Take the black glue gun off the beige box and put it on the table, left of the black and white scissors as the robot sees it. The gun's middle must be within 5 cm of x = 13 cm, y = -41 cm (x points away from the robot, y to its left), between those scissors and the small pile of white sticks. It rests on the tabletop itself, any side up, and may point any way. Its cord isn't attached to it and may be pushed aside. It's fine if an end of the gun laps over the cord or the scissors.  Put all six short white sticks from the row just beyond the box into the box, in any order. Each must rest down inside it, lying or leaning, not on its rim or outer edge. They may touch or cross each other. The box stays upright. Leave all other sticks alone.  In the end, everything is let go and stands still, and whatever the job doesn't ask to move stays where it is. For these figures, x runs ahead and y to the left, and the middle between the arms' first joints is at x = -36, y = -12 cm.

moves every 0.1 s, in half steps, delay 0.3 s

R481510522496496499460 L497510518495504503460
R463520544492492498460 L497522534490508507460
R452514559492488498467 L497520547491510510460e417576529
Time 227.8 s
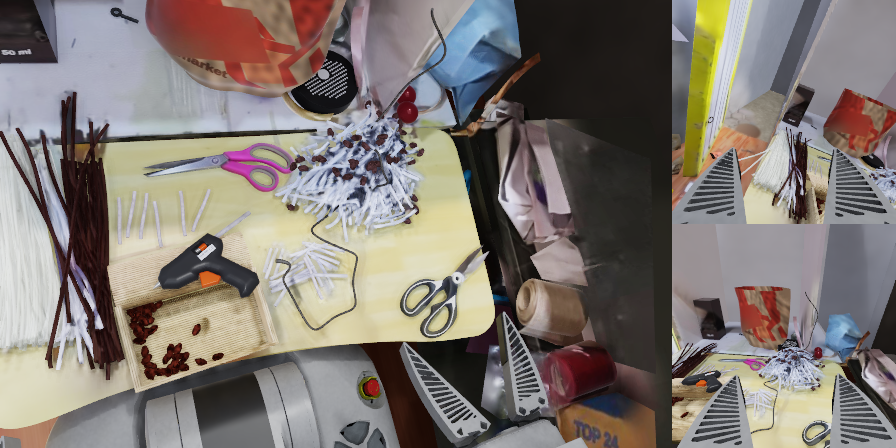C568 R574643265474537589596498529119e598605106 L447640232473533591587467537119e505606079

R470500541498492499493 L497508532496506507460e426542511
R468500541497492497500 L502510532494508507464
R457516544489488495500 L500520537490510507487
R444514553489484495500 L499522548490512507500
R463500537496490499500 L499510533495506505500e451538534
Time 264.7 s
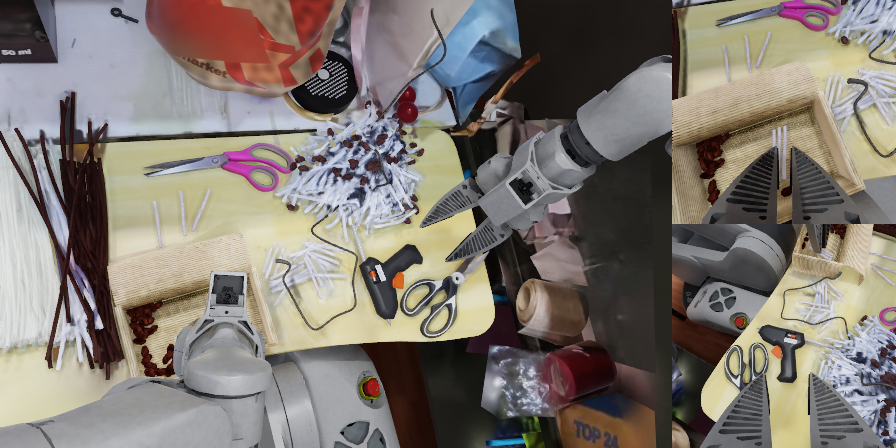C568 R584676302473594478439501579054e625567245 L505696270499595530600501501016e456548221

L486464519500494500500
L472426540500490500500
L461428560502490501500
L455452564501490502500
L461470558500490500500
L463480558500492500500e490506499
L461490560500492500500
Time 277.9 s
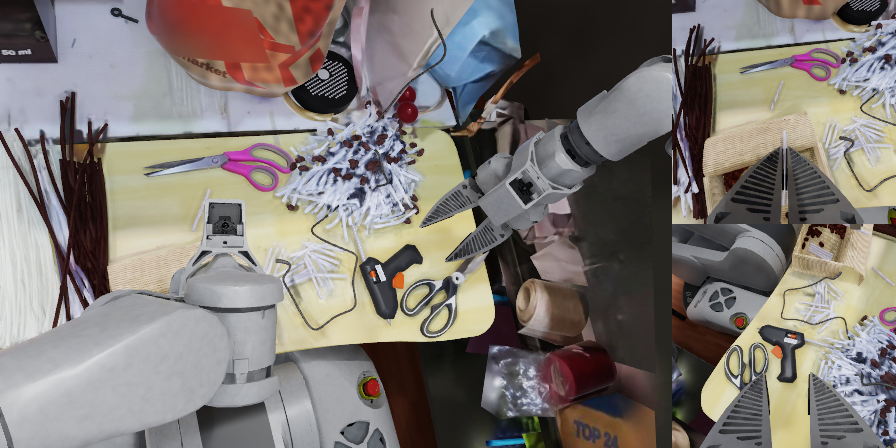C568 R584676302473594478439501579054e625567245 L503679284496595531600502507003e450547219

L518528472e527492508
L514520494
L506528502
L502534499
L502530499501502498497e521506508
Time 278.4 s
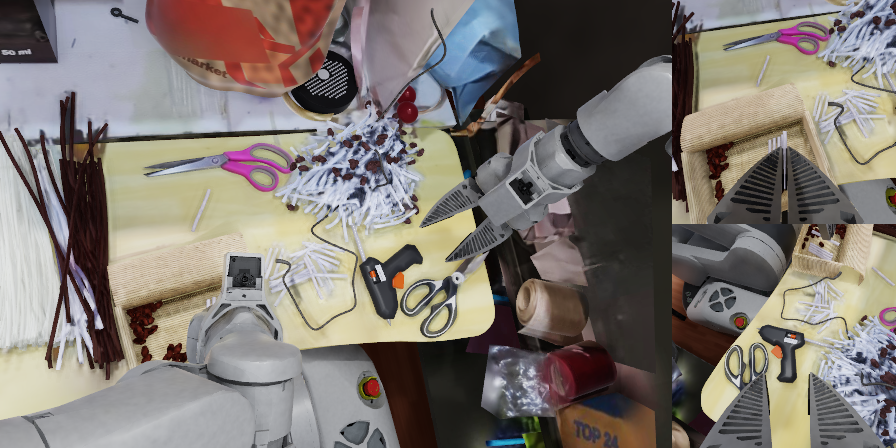C568 R584676302473594478439501579054e625567245 L508686274498595531600501503003e454546220

L504524501e521498506
L505512505
L503510505
L500512500
L501512498
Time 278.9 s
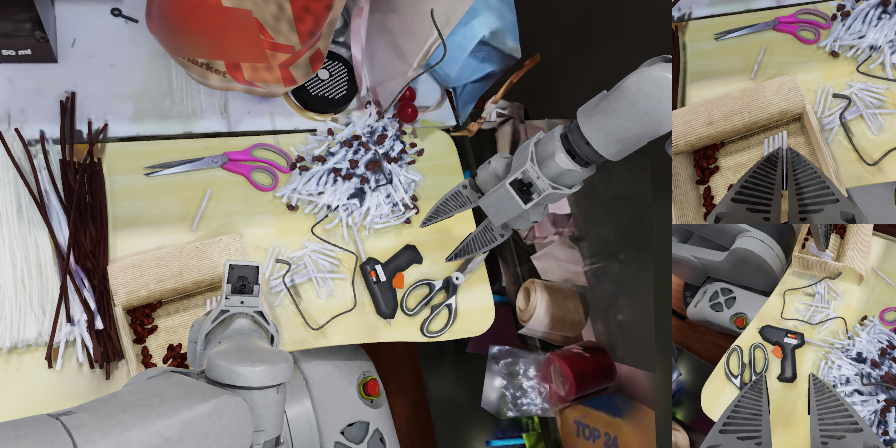C568 R584676302473594478439501579054e625567245 L509693274498595532600501502003e457549221

L502512501
L503512503e515500504
L501508502e515496504
L503500503
L501498504
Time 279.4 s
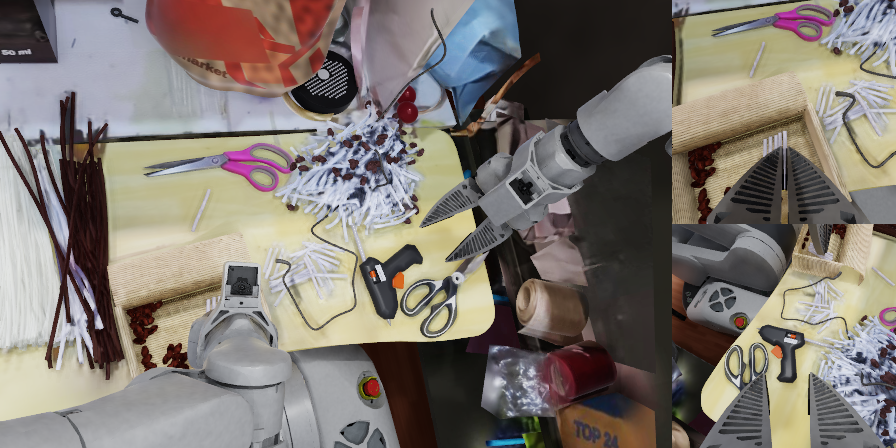C568 R584676302473594478439501579054e625567245 L509696274498595532600501502003e458550222

hold
hold
L499498502500500500514
L499498502500502500514
L500500500500502500512
hold
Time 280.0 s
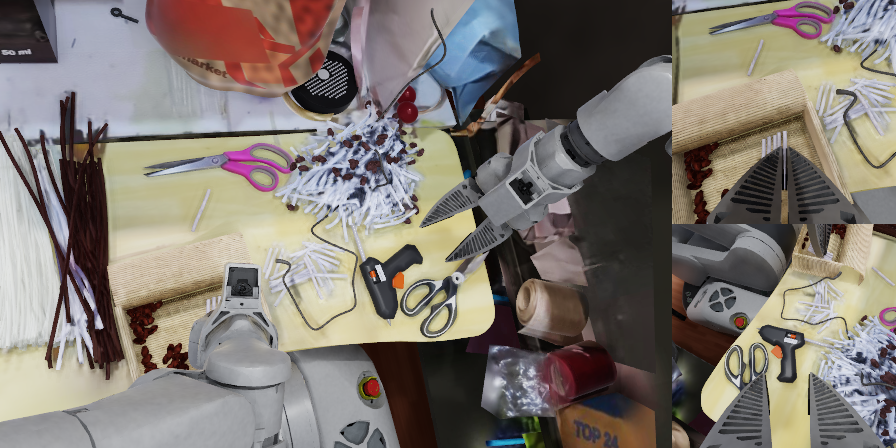C568 R584676302473594478439501579054e625567245 L509696274499595532600501502004e460550222

hold
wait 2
L495460519500506500500
L489422539502512501500
L482426564502512499500
L479454569502512499500
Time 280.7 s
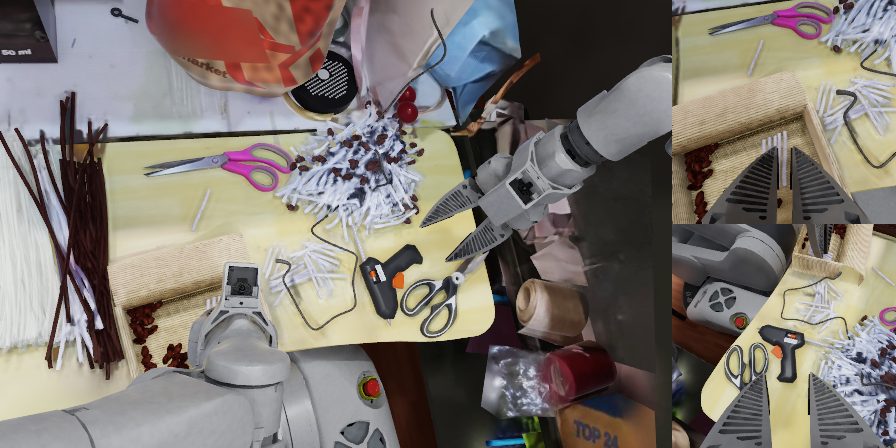C568 R584676302473594478439501579054e625567245 L509695274499595531600501501016e460549222

L477470568502510501500
L479482569502510501500e497512503
L480492571502510501500e502524507
L477506562500508500500
L480510565500510500500
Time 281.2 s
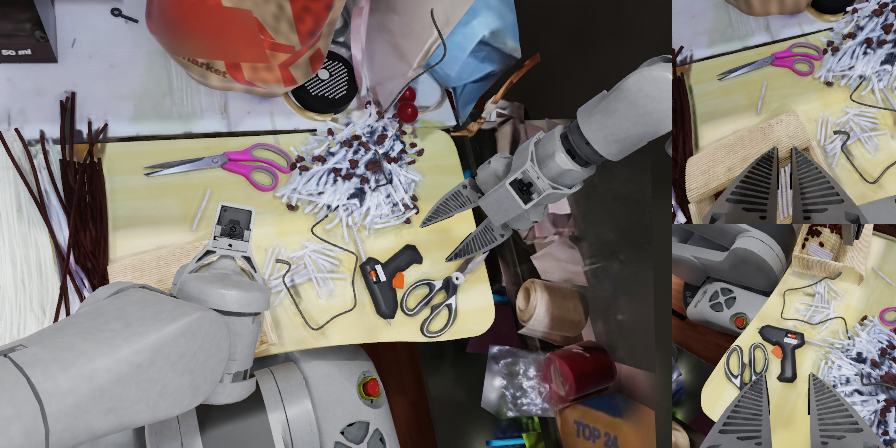C568 R584676302473594478439501579054e625567245 L505683289503594533599501490016e460541220

L481512567500510500500
L481514559500508500500
L485534548500508500500
L490548537500508500500
L494550521498508499500e525556509
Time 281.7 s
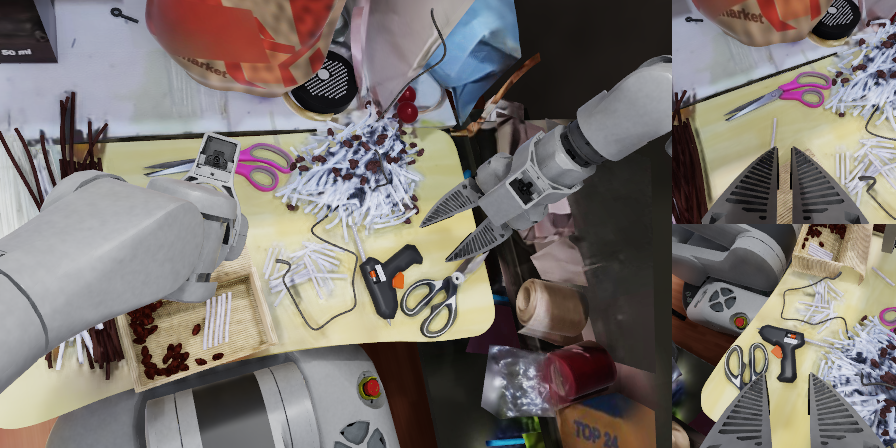C568 R584676302473594478439501579054e625567245 L500683307506594534598501481016e464547223

L499544510e515546506
L501544498
L503538497500502500500
L502530499
L502520501
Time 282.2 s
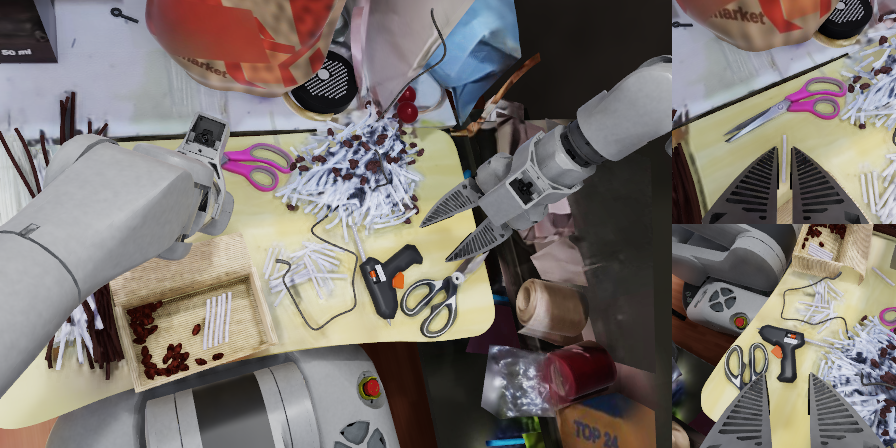C568 R584676302473594478439501579054e625567245 L497692315508594534597501476016e471558225

L502516501
L499516502
L500516500500502500500
L500516500
L502516501
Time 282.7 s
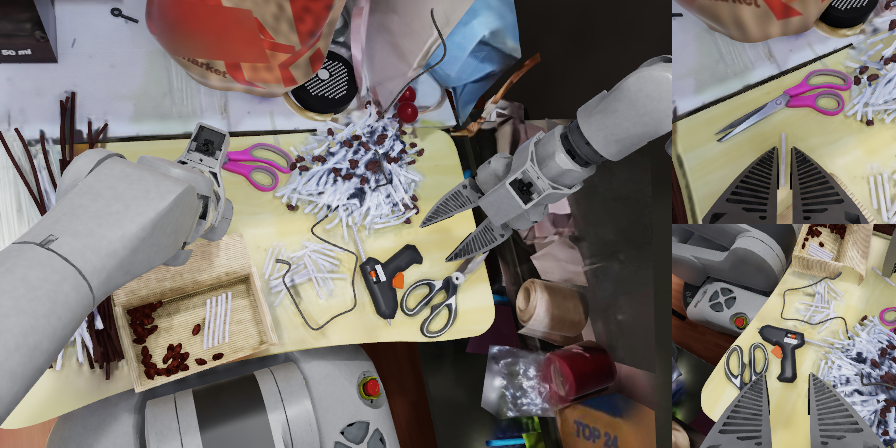C568 R584676302473594478439501579054e625567245 L497697315508594534597501475016e473562225

L500514500
L501510498
L500506500
L500504500
L501504498
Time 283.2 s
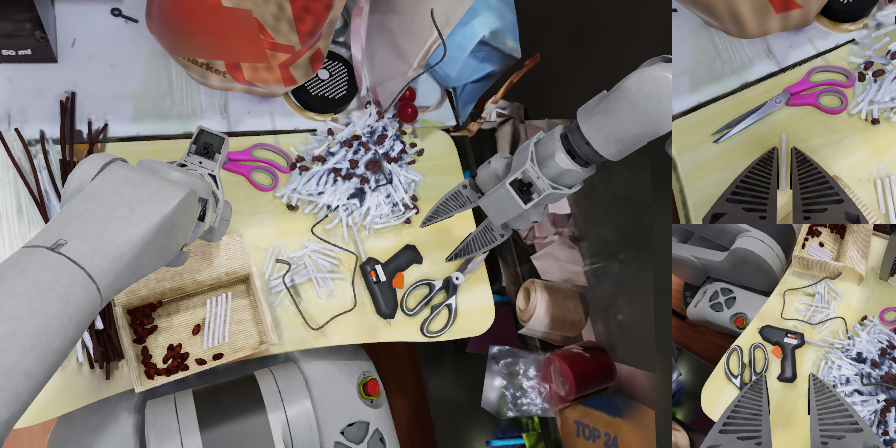C568 R584676302473594478439501579054e625567245 L497699315508594534597501474016e474564225

L501504498
hold
hold
hold
hold
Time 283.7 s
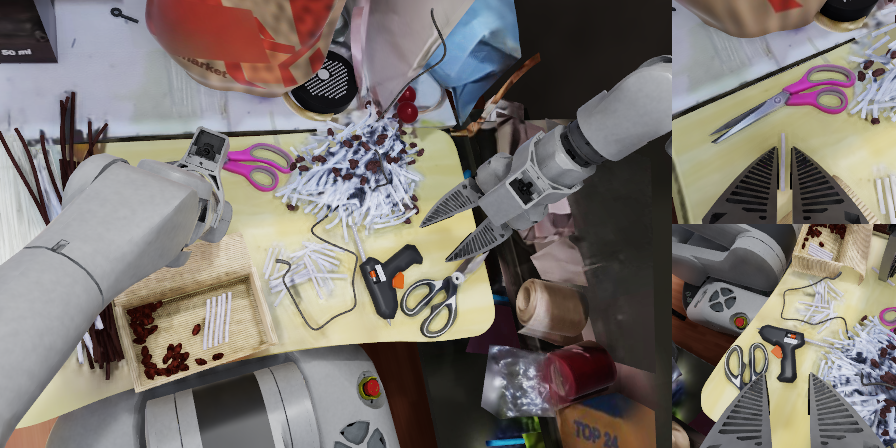C568 R584676302473594478439501579054e625567245 L497700315508594534597501474016e474565225

hold
L500500500500500500484
L500500500500500500484
hold
hold
hold
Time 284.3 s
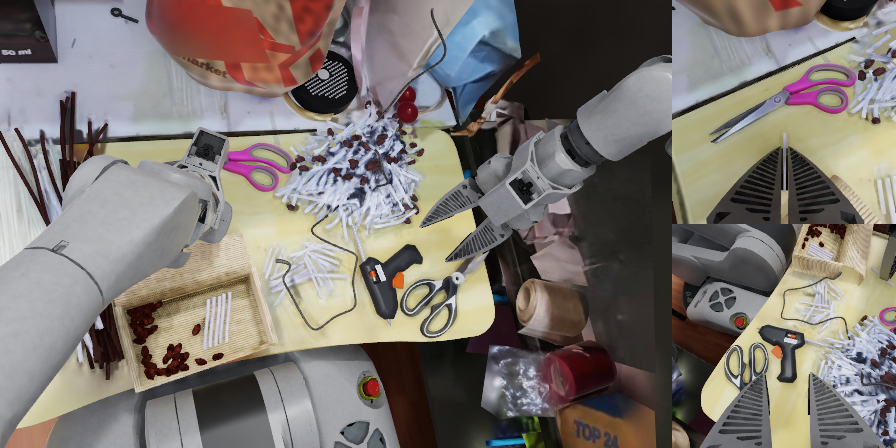C568 R584676302473594478439501579054e625567245 L497700315508594534597501474004e474564225

L496456507500498500497
L494414515500494500497
L502390501500490500497
L508392477500488500497
L515428452501490498497e422440480
L517460445502490499497e423466479
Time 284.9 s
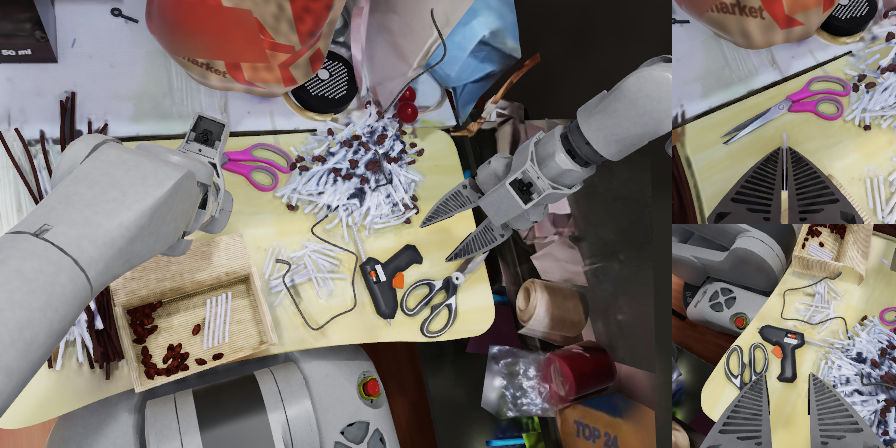C568 R584676302473594478439501579054e625567245 L497690316507594534597501477003e471559225

L519486431498490499497
L525490432501490498497
L526490435501492498497
L525494432501492498497
L527494433501492498497e470496488
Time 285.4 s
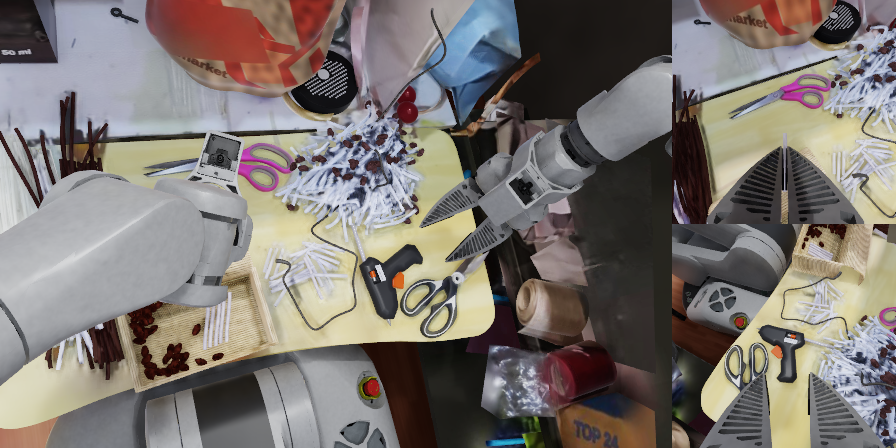C568 R584676302473594478439501579054e625567245 L501679303503594534599502486003e457547221

L530496429499490498497
L528498429499490498497
L526522437498492499497
L522542444498492499497e518508509
L519550447498492499497e528506512
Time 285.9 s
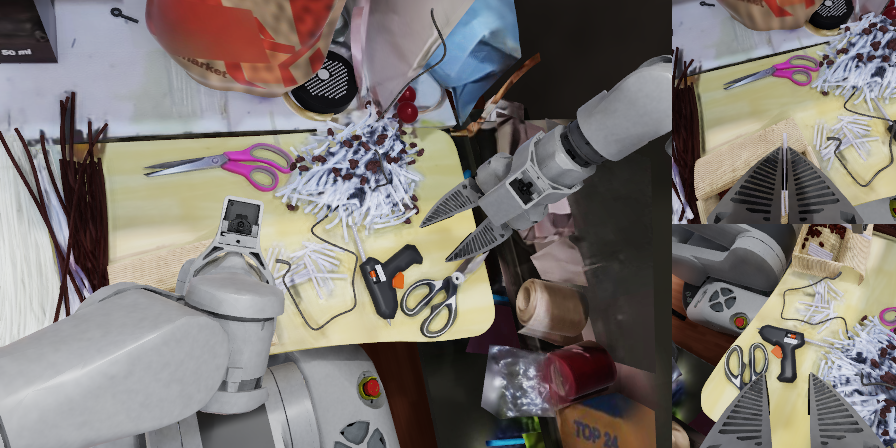C568 R584676302473594478439501579054e625567245 L507678285501594535600501494003e451546219

L518520472
L513520489
L505530495500498500497e526502509
L504536495e532502511
L506522502501498498497
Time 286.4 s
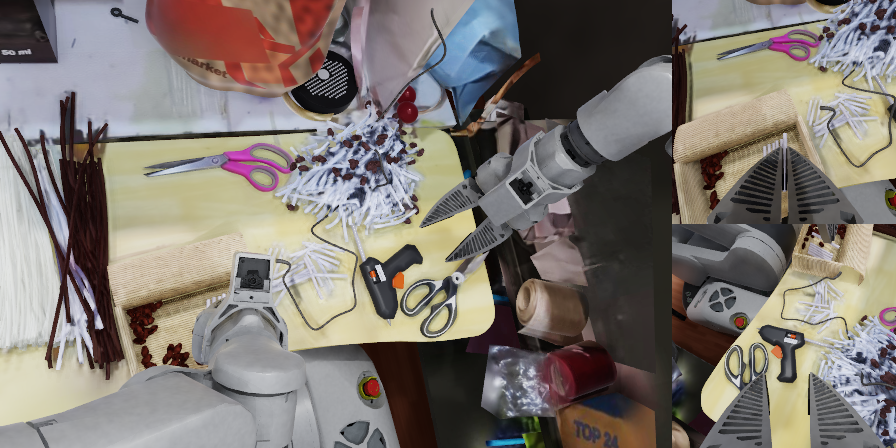C568 R584676302473594478439501579054e625567245 L510686276499594535600501499003e454548220

L504516501
L503518497e521500506
L503516497e526496505
L505506504
L503506503500498500497
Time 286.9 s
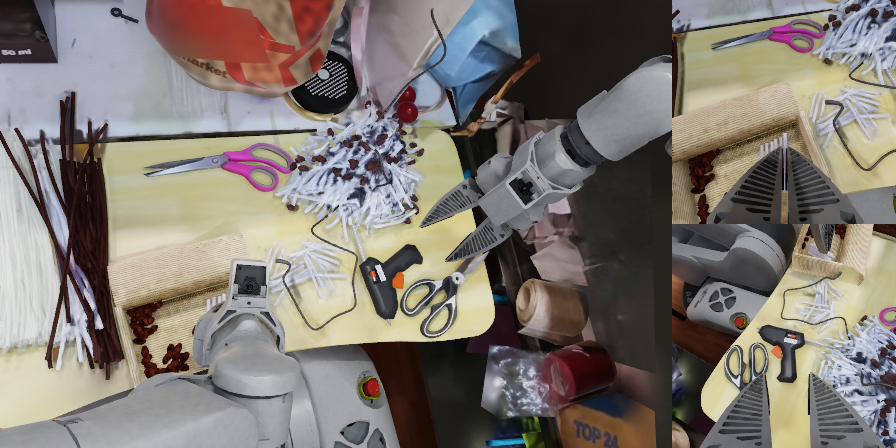C568 R584676302473594478439501579054e625567245 L510694275499594535600501501003e458550222

L502510499
L502514494
L500510494
L501504496e512494501
Le512492501
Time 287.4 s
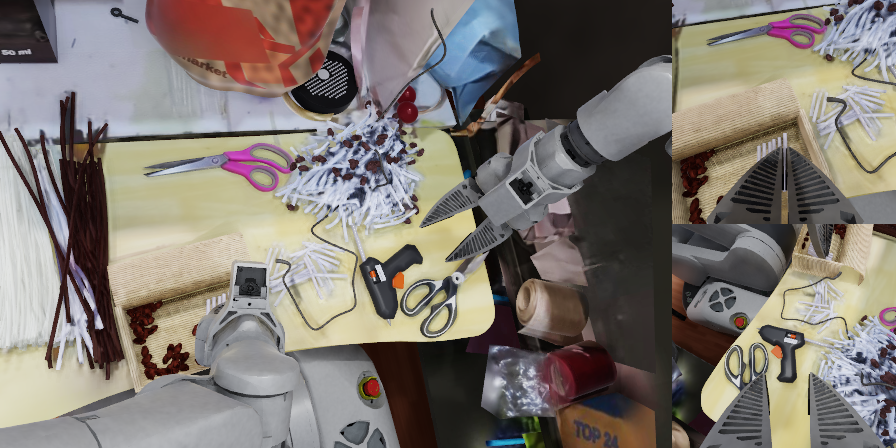C568 R584676302473594478439501579054e625567245 L511695276499594535600501501003e461550222

L503496503
L502496501
hold
hold
hold
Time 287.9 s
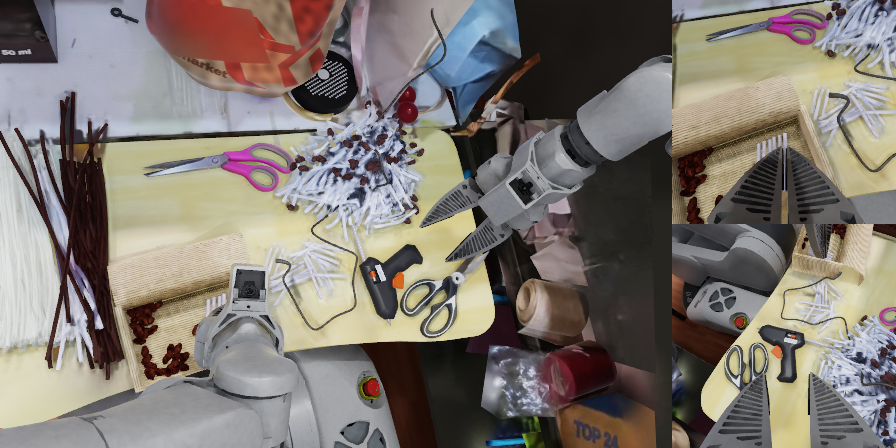C568 R584676302473594478439501579054e625567245 L511696275499594535600501501003e462550223

hold
hold
L500500500500500500518
L500500500500500500518
L500500500500500500514
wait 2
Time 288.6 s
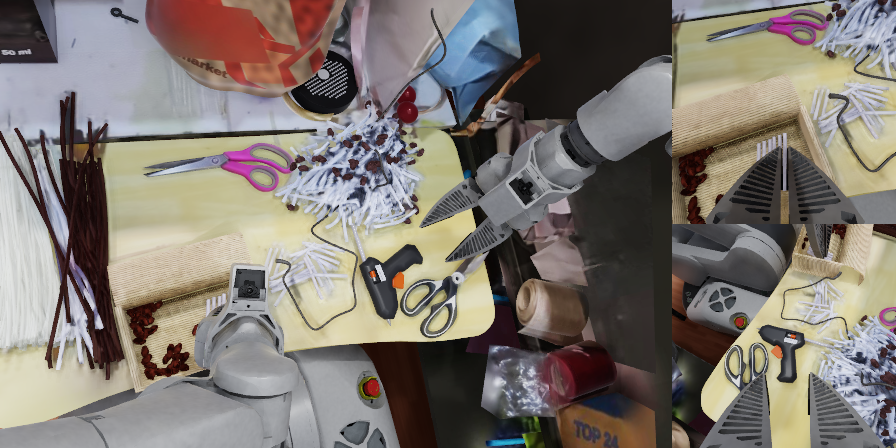C568 R584676302473594478439501579054e625567245 L511696275499594535600501501017e462549223

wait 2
L501456498
L499410498
L492384500
L487384496
L490428499
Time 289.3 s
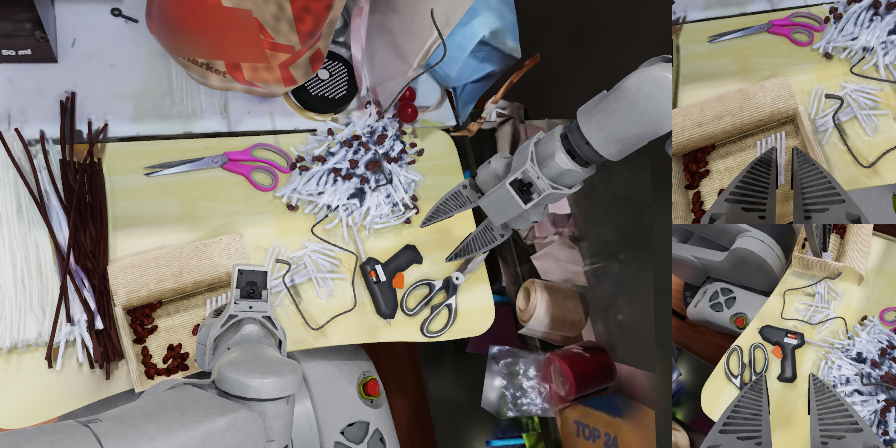C568 R584676302473594478439501579054e625567245 L512691274499594534600500501019e461546222

L493472504e486490492
L496498499e492506500
L499502498
L499502498
hold
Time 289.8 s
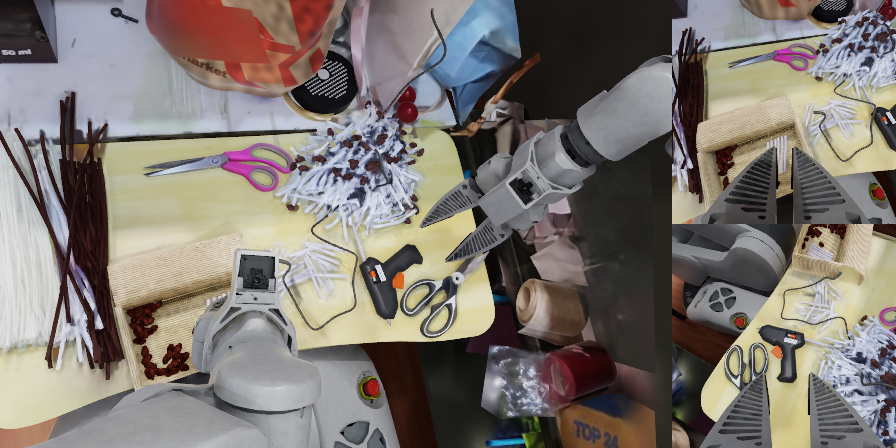C568 R584676302473594478439501579054e625567245 L510673274499594535600500502019e456533216

hold
hold
hold
hold
hold
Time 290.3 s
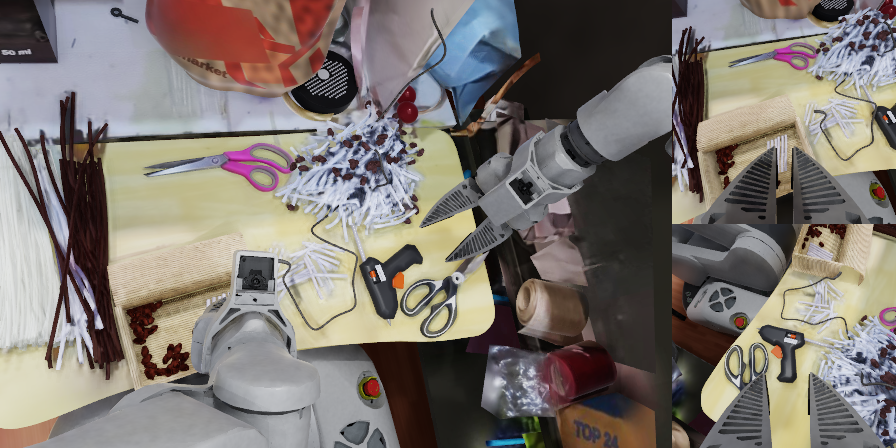C568 R584676302473594478439501579054e625567245 L510674274499594535600501501019e455534216

hold
hold
hold
hold
hold
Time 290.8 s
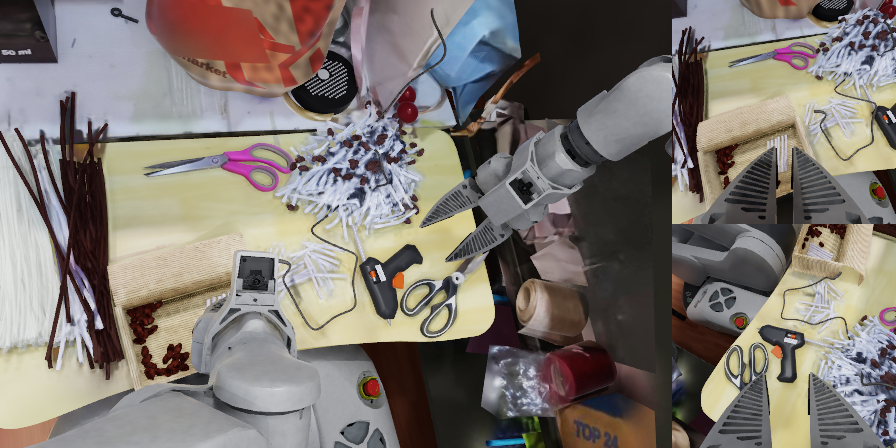C568 R584676302473594478439501579054e625567245 L510673274499594535600501501019e455534216

hold
hold
hold
hold
hold
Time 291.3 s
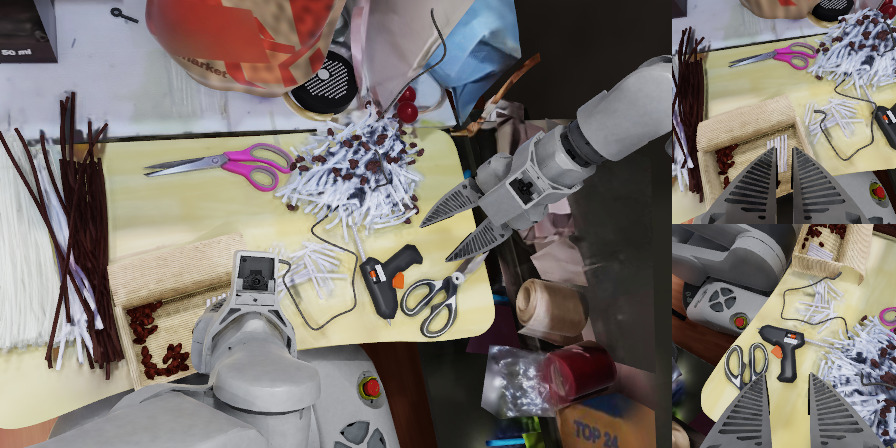C568 R584676302473594478439501579054e625567245 L510673274499594535600501501019e455534216

done
